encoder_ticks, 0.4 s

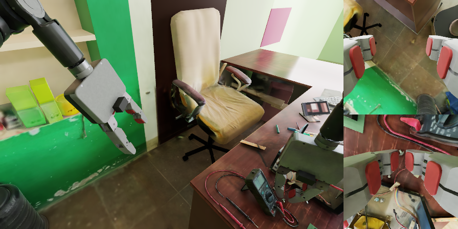R joints -39 72 -126 105 54 -130 85, 389 -411 24, 0 0 -100, 54 84 0, 22. L joints -57 100 107 -48 -38 -93 -72, 501 125 216, 18 -33 -93, -93 24 -27, 106. Torso joints 35. Base. Camera 73 2 607, 82 0 -58, 0 -100 0
1600,2864,617,3242,2657,565,3020,22,1398,3188,3263,1507,1613,992,1224,106,35,0,0,2048

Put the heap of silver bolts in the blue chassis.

1576,2857,611,3247,2639,583,3011,26,1398,3188,3263,1507,1613,992,1224,106,35,0,0,2048
